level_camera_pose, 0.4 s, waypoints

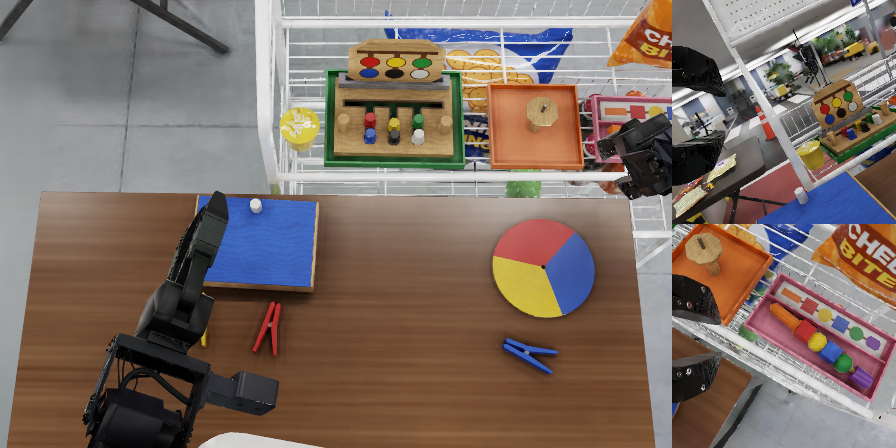R 371 973 389, 3 96 27, 49 22 -84, 31. L -141 840 290, 19 25 95, -48 87 -13, 38. Camera 1070, 0 95 31, 100 0 0
R593743347503596527549522416031 L465710322519525595452587487038

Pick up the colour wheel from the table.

R594743347504596527596504472032
